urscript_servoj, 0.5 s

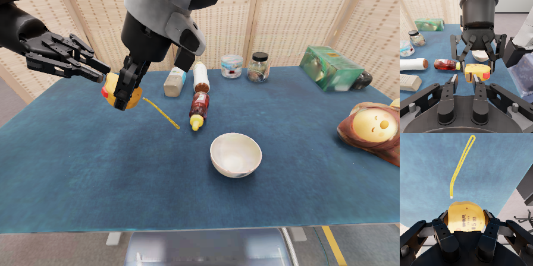R joints -20 20 64 -135 36 162 46, 388 184 176, -6 57 -82, -100 -10 1, 64. L joints -9 0 34 -141 -52 105 98, 417 248 214, 5 -82 -57, -100 -6 1, 30. Camera 105 -5 357, 69 8 -72, 9 -100 -3
servoj([-0.3488, 0.3491, 1.1230, -2.3643, 0.6264, 2.8188, 0.8103]) # right
rq_move(64) # right
servoj([-0.1498, 0.0075, 0.5848, -2.4567, -0.9150, 1.8297, 1.7032]) # left
rq_move(165) # left

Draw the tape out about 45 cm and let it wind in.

rq_move(183) # right
servoj([-0.1615, -0.0058, 0.5876, -2.4760, -0.9176, 1.8453, 1.7030]) # left
